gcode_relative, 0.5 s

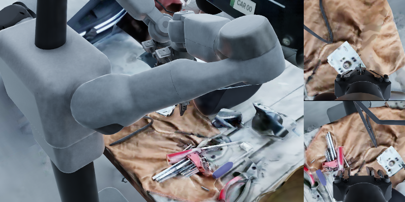R 344 -106 156, 0 1 -100, 34 94 0, 49. L 429 73 63, 0 0 -100, 33 94 0, 4. Camera -304 -769 1015, 47 58 -67, 78 -63 0

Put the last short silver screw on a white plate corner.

T1 G91 G1 X0.0 Y0.0 Z0.0 A0.0 B0.0 C0.0 S50.3
T2 G91 G1 X-9.1 Y31.1 Z64.3 A0.3 B-0.2 C0.1 S50.3
